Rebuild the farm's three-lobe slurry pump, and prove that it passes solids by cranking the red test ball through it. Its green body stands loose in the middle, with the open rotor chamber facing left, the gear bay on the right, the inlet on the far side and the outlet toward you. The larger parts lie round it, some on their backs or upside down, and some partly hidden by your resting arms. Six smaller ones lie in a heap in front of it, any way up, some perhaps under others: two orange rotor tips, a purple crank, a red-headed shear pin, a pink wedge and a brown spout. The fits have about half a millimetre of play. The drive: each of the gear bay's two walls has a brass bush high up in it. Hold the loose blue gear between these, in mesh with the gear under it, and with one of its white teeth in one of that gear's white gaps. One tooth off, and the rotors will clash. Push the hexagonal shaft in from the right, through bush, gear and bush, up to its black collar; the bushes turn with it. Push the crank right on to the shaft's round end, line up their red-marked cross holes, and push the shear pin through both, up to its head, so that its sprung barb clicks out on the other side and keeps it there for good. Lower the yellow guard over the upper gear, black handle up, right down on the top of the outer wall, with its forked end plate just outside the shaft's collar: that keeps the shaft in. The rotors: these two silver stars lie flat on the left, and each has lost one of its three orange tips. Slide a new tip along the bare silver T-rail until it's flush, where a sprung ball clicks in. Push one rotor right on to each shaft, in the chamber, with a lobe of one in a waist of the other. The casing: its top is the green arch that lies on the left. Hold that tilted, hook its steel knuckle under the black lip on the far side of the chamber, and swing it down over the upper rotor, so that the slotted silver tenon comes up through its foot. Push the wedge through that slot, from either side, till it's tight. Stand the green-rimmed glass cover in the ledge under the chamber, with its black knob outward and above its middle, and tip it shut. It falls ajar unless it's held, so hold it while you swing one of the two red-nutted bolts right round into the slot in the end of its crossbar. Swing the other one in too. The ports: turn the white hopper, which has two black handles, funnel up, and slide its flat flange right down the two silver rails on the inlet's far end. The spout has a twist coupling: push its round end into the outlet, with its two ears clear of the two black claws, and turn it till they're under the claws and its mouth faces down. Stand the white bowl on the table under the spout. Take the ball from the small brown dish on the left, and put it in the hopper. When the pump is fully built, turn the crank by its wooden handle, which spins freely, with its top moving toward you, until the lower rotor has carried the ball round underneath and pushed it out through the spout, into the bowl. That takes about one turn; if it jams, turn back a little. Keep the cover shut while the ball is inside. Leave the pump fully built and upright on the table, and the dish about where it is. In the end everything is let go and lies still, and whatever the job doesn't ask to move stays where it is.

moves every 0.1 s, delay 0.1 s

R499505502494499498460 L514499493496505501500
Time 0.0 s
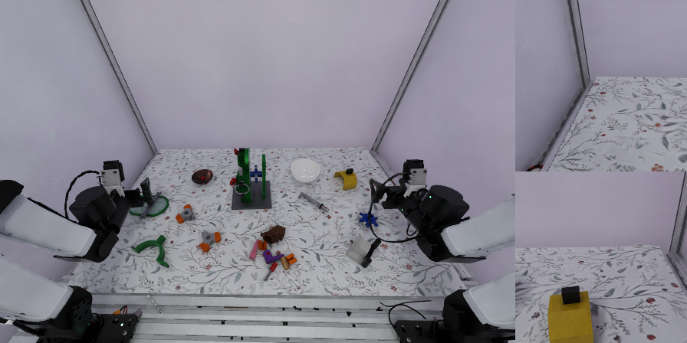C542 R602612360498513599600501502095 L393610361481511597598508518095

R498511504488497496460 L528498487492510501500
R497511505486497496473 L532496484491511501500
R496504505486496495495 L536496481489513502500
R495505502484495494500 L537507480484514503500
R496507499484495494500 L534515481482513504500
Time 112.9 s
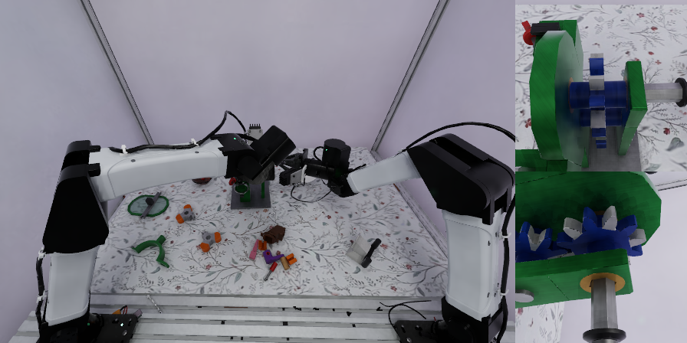C542 R513605378412510545499402520014 L495599362498562578600501502026

hold
hold
hold
hold
R496499500503500501490
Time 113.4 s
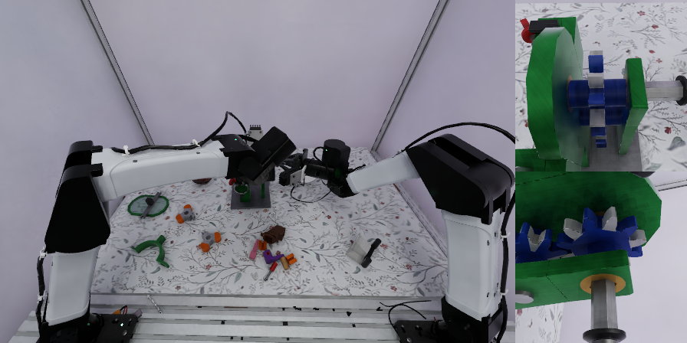C542 R513605378411510545500402520014 L495599362498562578600501502026

R492499499505500501490
R491499499511500501490
R490499499516501501490
R489499499521501501490
R489499499523501501490
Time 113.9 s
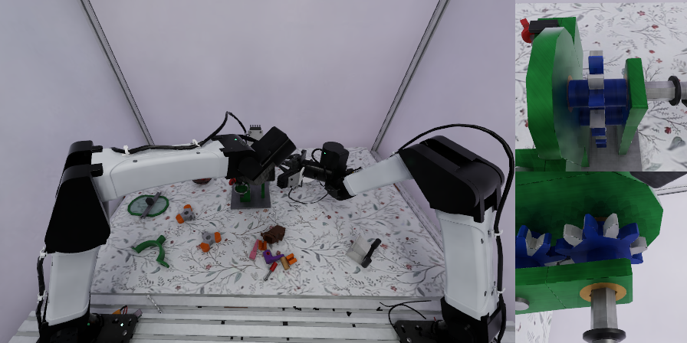C542 R511606378411504546501401511014 L495599362498562578600501502026

R490500499524501501490
R489500499524502501490
R487499499519502500490
R484500499514502500490
R484500499509502500490
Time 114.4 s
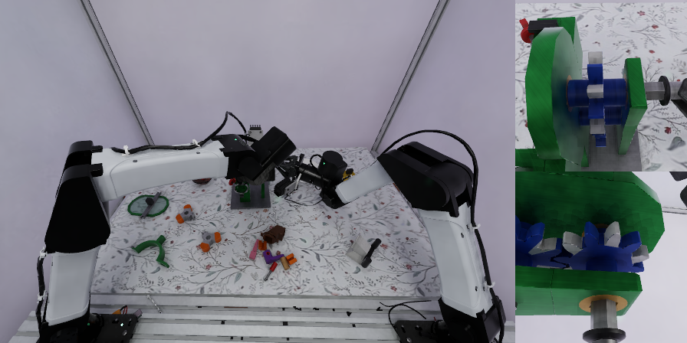C542 R509606378411490545502401483014 L495599362498562578600501502026

R489500500506502500490
R494500500504501500490
R496501500
R496500500
R496500500
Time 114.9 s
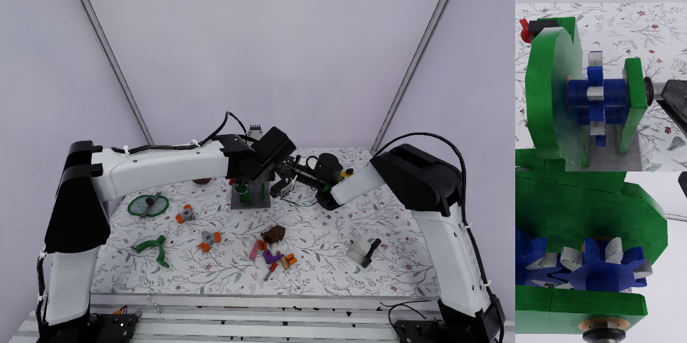C542 R506606378411487544503403477014 L495599362498562578600501502026

R496501500
R496500500
R497500500
hold
hold
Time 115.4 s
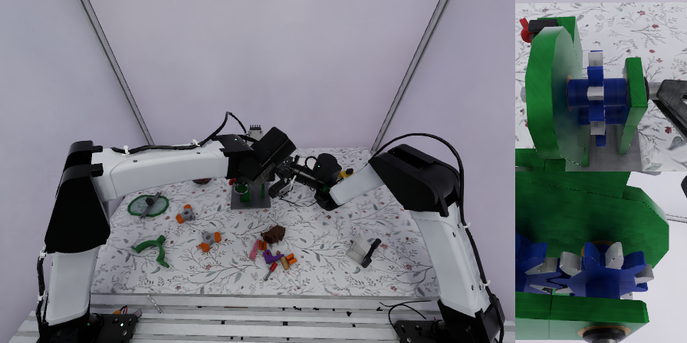C542 R505606378411487544502403476014 L495599362498562578600501502026

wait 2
R500500500500500500526
R501500501500500500526
R501500501500500500523
R509506509497503499500
R509506509497503499500
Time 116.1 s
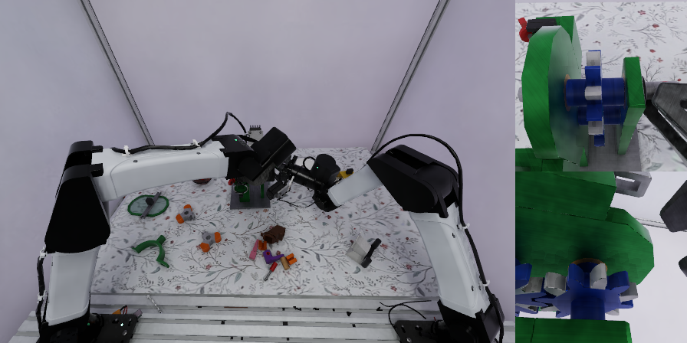C542 R503604376410485542504404474038 L495599362498562578600501502026

R509506509497503499500
R508506509497503499500
R508506508497503499500
R508506508497503499500
R507506508497503499500
R506506507497502499500
R505506505497502499500
R504505505
R503503503
R502502502
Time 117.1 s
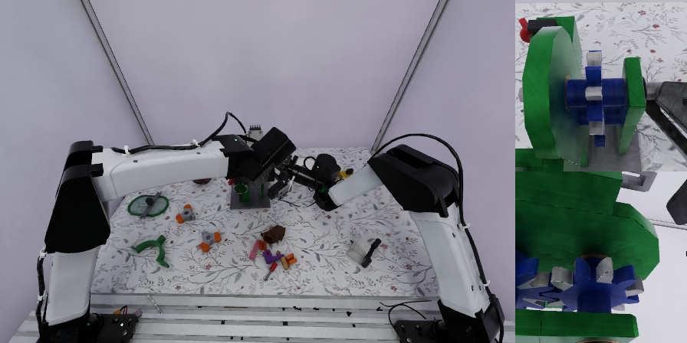C542 R504605376410486542504403476038 L495599362498562578600501502026

hold
hold
hold
R510502497500501500509 L494487498499501501500
R518503492500501500509 L487473496497501502500
R524504489500501500506 L482463495496502502500
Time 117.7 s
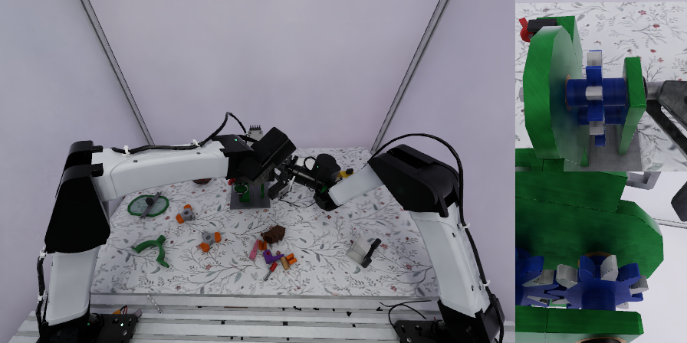C542 R505606376410488543503403477044 L494600362497563578600503502026

R522494479498500501500 L471462499495502501500
R515480469497499502500 L461467503495502500500
R509470463497498504500 L456479506494502500500
R503463465495498504500 L454493506492504501500
R497469466491499503500 L458504506492505502500
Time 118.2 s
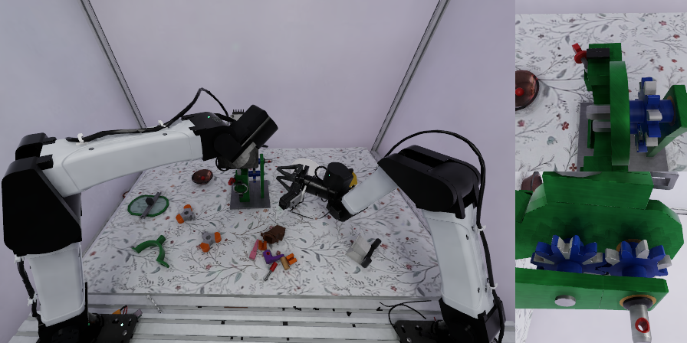C542 R514610369411496546499401489047 L479588363494565576600505504026

R492479466487499502500 L464507506492506501500
R491489471484499500500 L466504508494507499500
R494496477482500499500 L467500509495508497500
R497501483481501498500 L468498508495508497500
R499504484480501498500 L469497504495509496500
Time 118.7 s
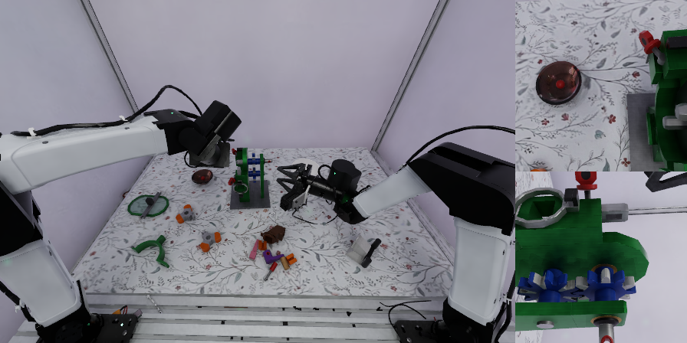C542 R513606361411502546500400505047 L462591365491570571599510503026

R498504484480501498500 L470499500494510497500
R498504484481500498500 L471503496492511497500
R498505483479501497500 L485502497494510497500
R498506482476501496500 L498501499496508496500
R498507481474502496500 L509502499497508497500
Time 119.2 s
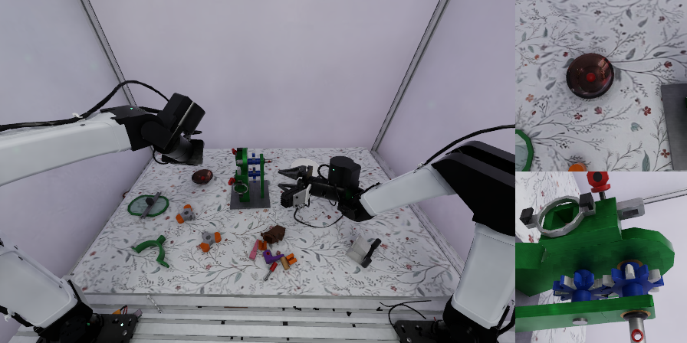C542 R514609359413516547497404529047 L447590365494574567600509499026

R497506480473503495500 L511503500498506497500
R497505482473504495500 L510503500498505497500
R496503483473504495500 L509503501498505497500
R497502483474505495500 L508502501499504497500
R498502482474505494500 L506502501499503498500
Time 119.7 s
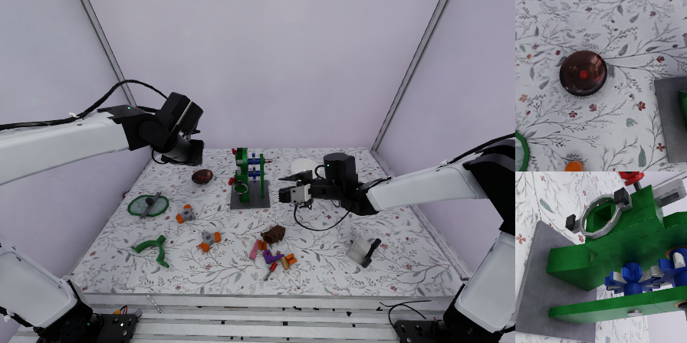C542 R514614354418538543494420559047 L448590365498576565600508494026

R498503480474506494500 L503501502
R498502480474506493500
R498502480474507493500 L499501502
R498502480474507492500 L499501502
R499503479475508492500 L498501502
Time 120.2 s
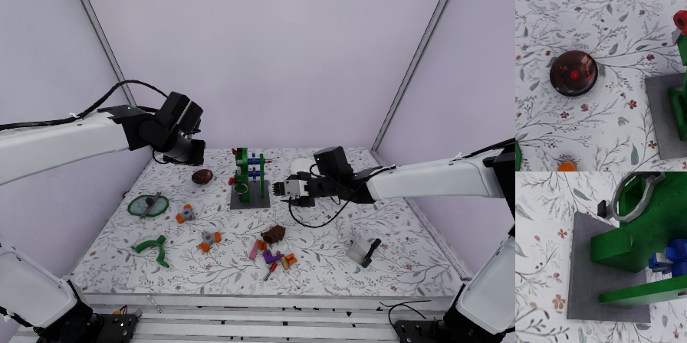C542 R515617351427558536495443582047 L450590365501576565599506491026

R500505478475508491500 L499501502
R500509477475509489500
R501512477474509488500
R500516477474510486500
R502521475473510485500
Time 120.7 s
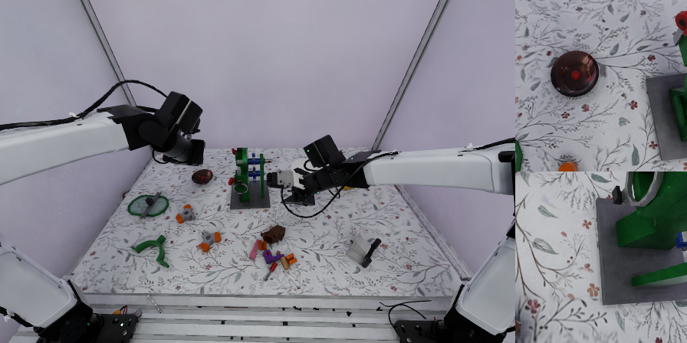C542 R515617348437573527502467594047 L450591365501576565599506492026

R504523474474510484500
R504521473475510484500
R504518474476511483500 L499498500
R504517474476511482500 L499498500
R505517474477511481500 L499497500
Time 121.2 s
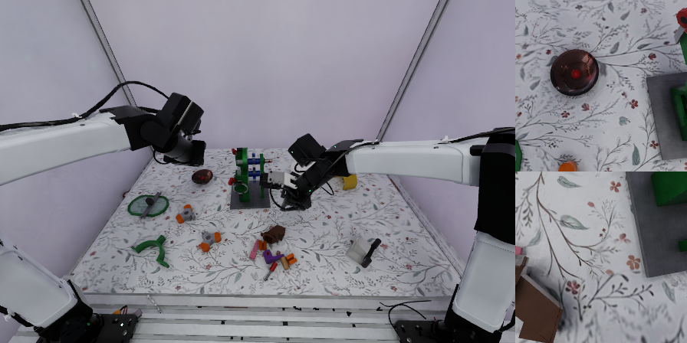C542 R515623344456589512515494599047 L450591365501577564599506492026

R506517473477512480500 L499497500
R508517472479511480500 L499497500
R507514473481510482500 L499497500
R508512474484508483500 L499498500
R507510476486507484500 L499498500
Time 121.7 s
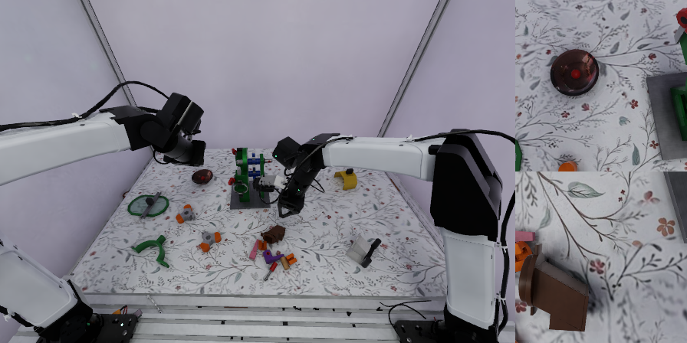C542 R516627340473596499529509595047 L450591365501577564599506492026

R506509477487506484500 L499498500
R505509477487506484500 L499498500
R505508479489504487500 L500498500
R505506481491502491500 L500498500
R505503483494500494500 L500498500
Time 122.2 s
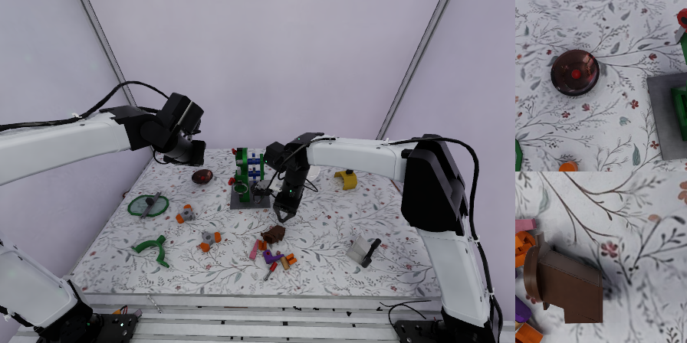C542 R517630337486599490540515591047 L450591365500576564599507492026

R502501486495499496500
R500501488496498497500
R499501489497497498500
R499502490497497498500
R499502492498498499500
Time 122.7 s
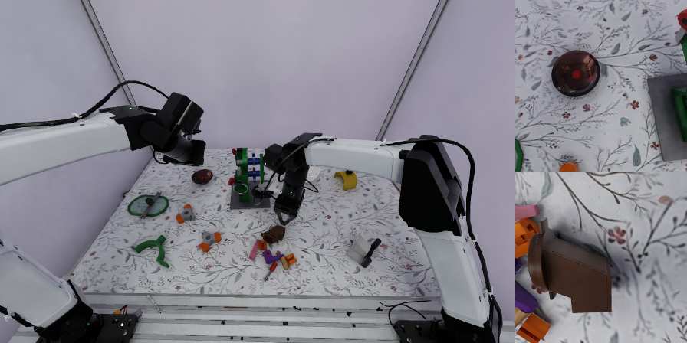C542 R518630334490599486541517590047 L450591365500576565599507492026

R500502496
hold
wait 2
R500511499500500499500
R499520497
R499523496499501499500
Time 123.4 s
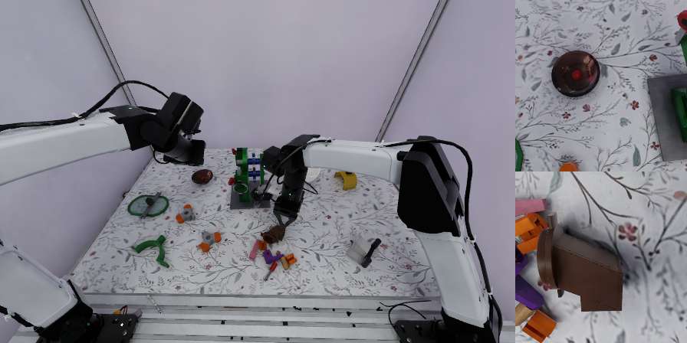C542 R518631333491599485540517590047 L450591365500576565599507492026

R497526496
R495523498
R494518500
R495516500
R495514500
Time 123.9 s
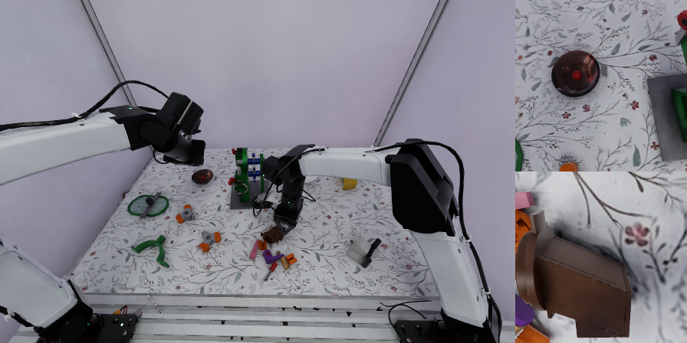C542 R518638331493598483540518590047 L450591365500576565599507492026

R496514500
R496514499
R496514499
R496514499
R496511499
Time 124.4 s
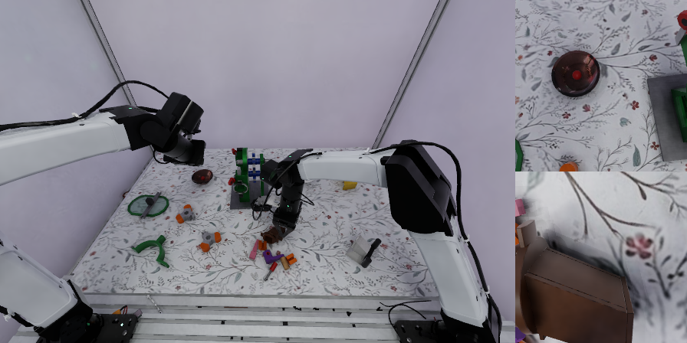C542 R518641331493598484540518590047 L450591365500576565599507492026

R497509500
R498506500
R498505499
R499505499
R499505499
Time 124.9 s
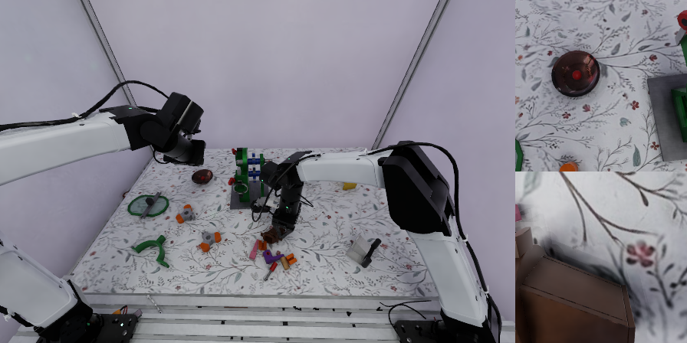C542 R517643331493598484540518590047 L450591365500576565599507492026

R498504499
R498502500
R498501501
hold
hold
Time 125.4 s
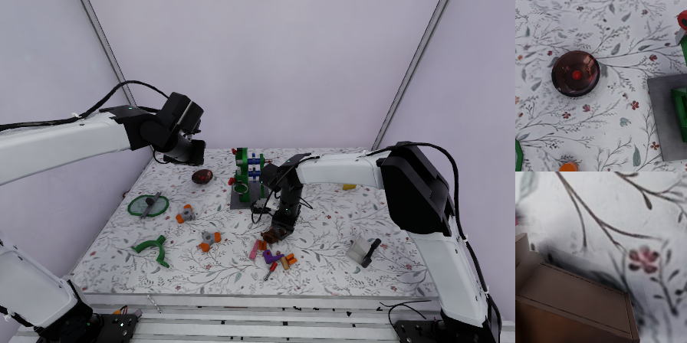C542 R517644331492598485541517590047 L450591365500576565599507492026

hold
hold
R501499500500500499460
R501499500500500499460
R501499500500500499468
R500499500500500499471
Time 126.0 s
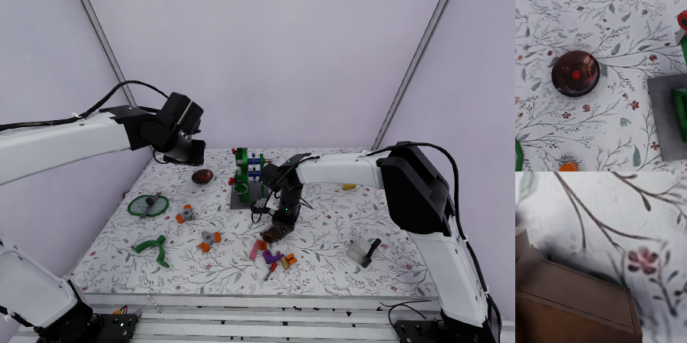C542 R517644331492598485541517589029 L450591365500576565599507492026

R500499499500500500471
R500499499500500500471
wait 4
R500484499 L499500495500507503530
R500469499 L499500490499513507530
R499469500 L499501490499513507519
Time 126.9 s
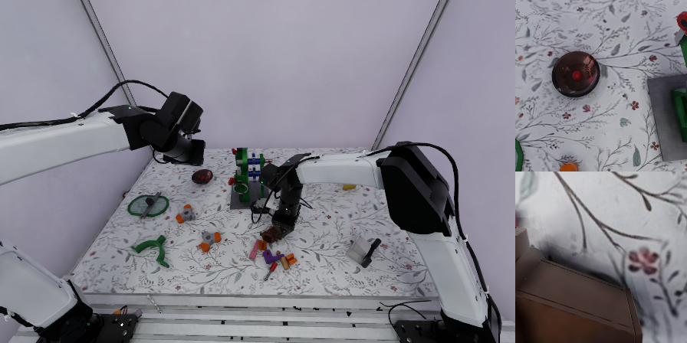C542 R517643331493598484541518589029 L449589365501575566599508490055

R492464500503493505490 L500506487497518509500
R488464498506488508490 L501514485495522512500
R482463496509481512490 L501518482494526514500
R477459497511477516490 L501517481495528515500
R474457499513475518490 L501514480496530514500
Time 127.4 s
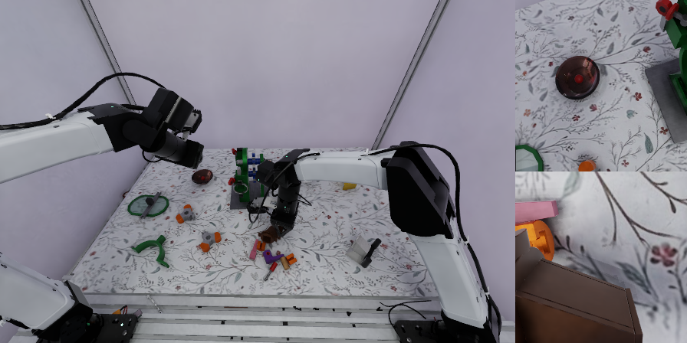C542 R514637328492599485530517594029 L448587360506576565594518470055

R472461500513474520490 L500513481497530514500
R472466500513474520490 L501514482498530514500
R471469498512473520490 L501514483498530514500
R469468498512473521490 L501515483499530514500
R467465498512473522490 L502514484499530513500
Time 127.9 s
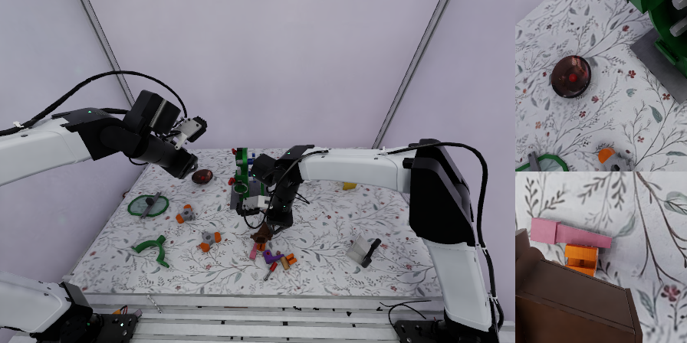C542 R506631326481598491500509600029 L448587354515577562576531443055

R467463498513473523490 L501514483500530513500
R467462497513472523490 L502513483501531512500
R467462496513472523490 L502514483501531512500
R466461496513472524490 L503514483502531512500
R466461496512472524490 L504513484503531512500
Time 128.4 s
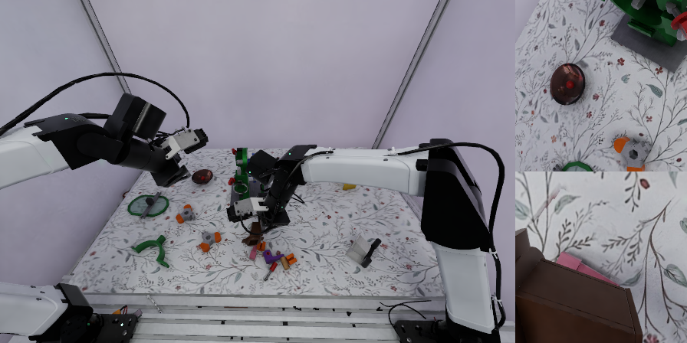C542 R499626324468595493474498596029 L446586348522577560553542426055

R467460495512472524490 L505514483503531512500
R466459495513472524490 L505514484503531511500
R465456495513472525490 L505514484504530510500
R464454495513471525490 L504514483504530510500
R463452495513471526490 L505514483505531510500
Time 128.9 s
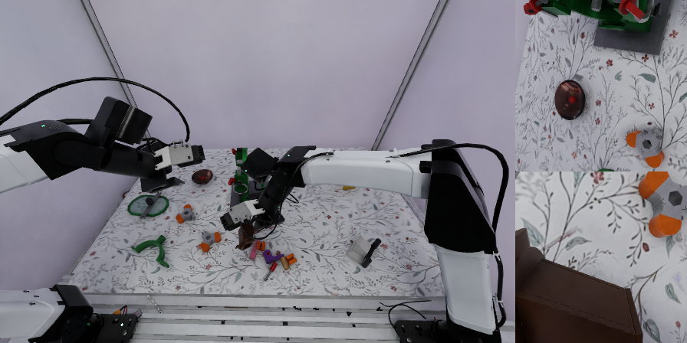C542 R490622321455589489446483583029 L445587342531576557519553418055

R462450497514471527490 L505512483506531510500
R462453496513471526490 L505513483506531510500
R464457494513471525490 L506514483506531509500
R464460493512471524490 L506514483507531509500
R465468492511471523490 L506515482507531509500
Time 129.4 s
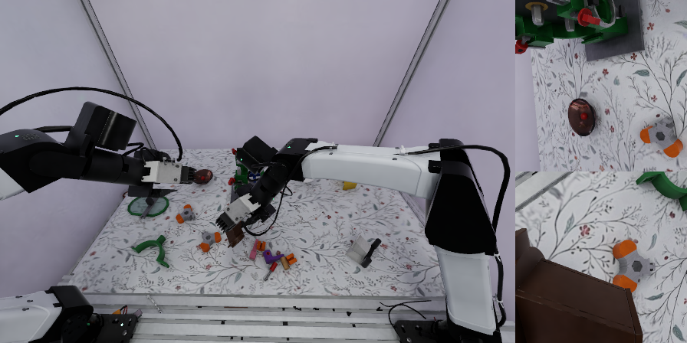C542 R481610319441579485431460560029 L445586336539574554487563423055

R466474491510471521490 L506514482508531509500
R475480493508478517490 L509513480508531508500
R483483494505485513490 L512514477508530508500
R491485494502490510490 L520516469508530508500
R492485496501493509490 L527518463507531508500
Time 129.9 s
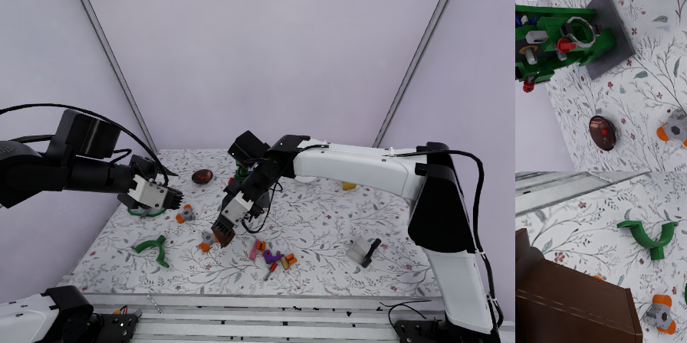C542 R474607318436574478425448542029 L445586329547572552460569440055

R492486497501494508490 L534519459506529508500
R492486498501495507490 L534519461506525508500
R493487500501496507490 L531520466505519507500
R494490501501498505490 L521519479503512506500
R496495501500499503490 L516517486503508505500
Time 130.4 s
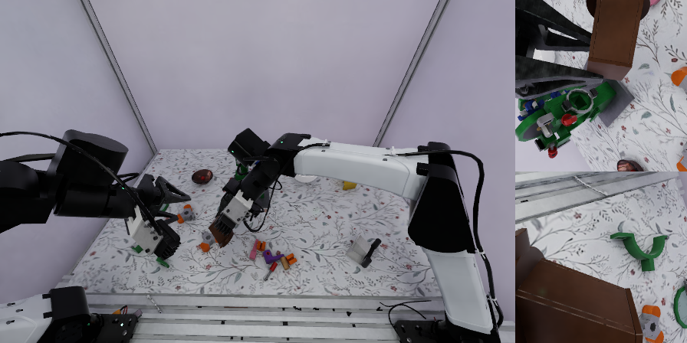C542 R473604317434571475426444538029 L456587314557571541440570461055

R498498502 L514516489503506504500
R499499502 L516516487503507504500
R500500502 L516516486501507503500
R501502502 L513515490501505502500
R501502502 L511515493500503502500
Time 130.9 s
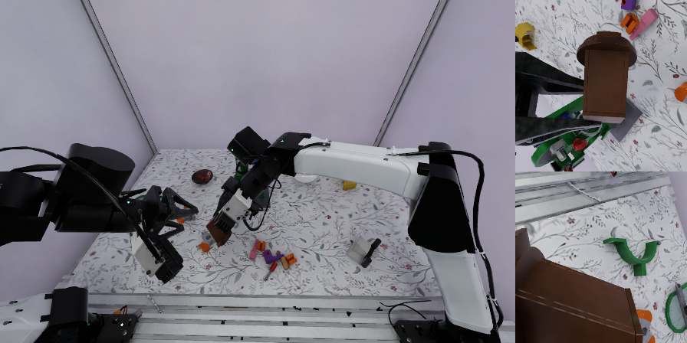C542 R472603317432569474427442537029 L461588308559570540435571472055

R501502502 L510516493500503502500
R501502502 L510514493499503502500
R501502502 L510515493499503502500
R501502502 L511515493499503502500
R501501502 L509515495498502502500
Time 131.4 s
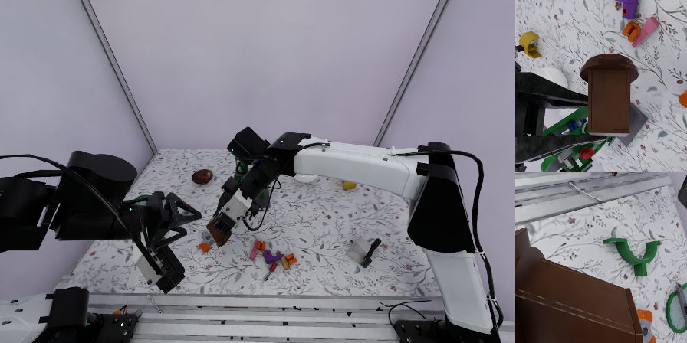C542 R472603317432569474427442537029 L464588305560569540434571476055

L507516497498501502500
L505516499497501502500
L505516499497501502500
L505516499497501502500
L506516498497501502500
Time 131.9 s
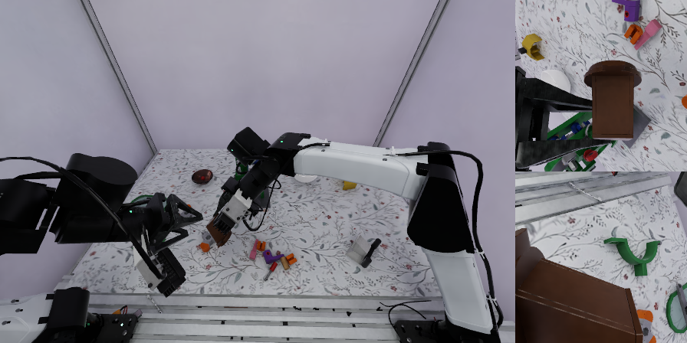C542 R472603317432569474427442537029 L464589305560569540434571477055

L505515499497501502500
L504510499
L503503499
L502499499
L501499498
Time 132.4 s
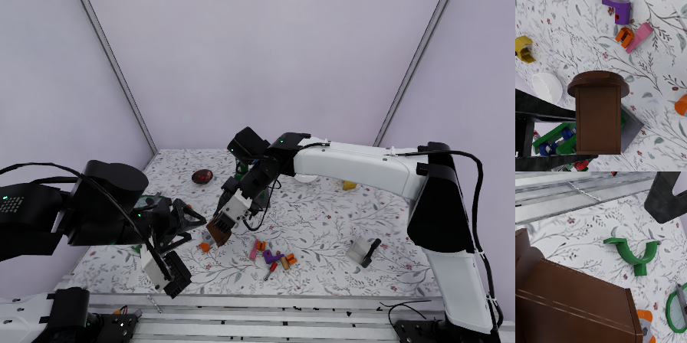C542 R472603317432569474427442537029 L465592305558571539432569475055

hold
hold
L508508503
L514514507
L515517509
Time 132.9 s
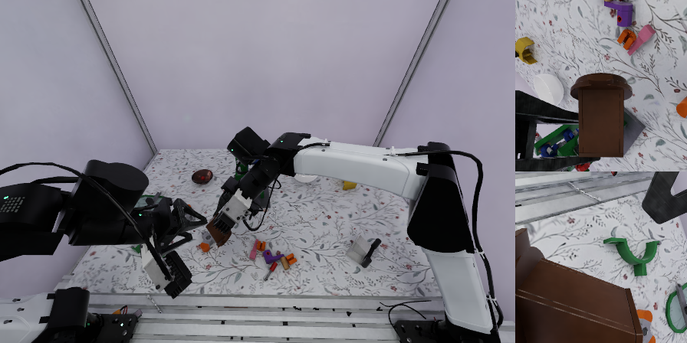C542 R472603317432569474427442537029 L466593305559571538433570475055

L514516509
L513510509
L512507509502500497500
L510507509
L506505507
